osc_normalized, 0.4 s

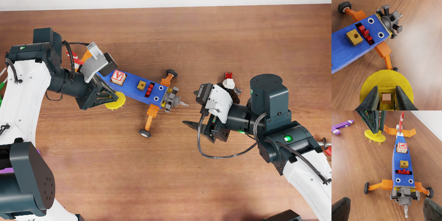R 279 -46 241, 39 80 -45, 92 -39 11, 72. L 344 153 187, 4 -69 -72, -82 -44 37, 17. Camera 24 20 904, 36 0 -93, -3 -100 -1

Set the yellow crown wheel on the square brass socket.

[0.000, 0.000, 0.000, 0.000, 0.000, 0.000, -0.52, 0.182, -0.203, -0.011, 0.072, -0.304, -0.288, 1.00]
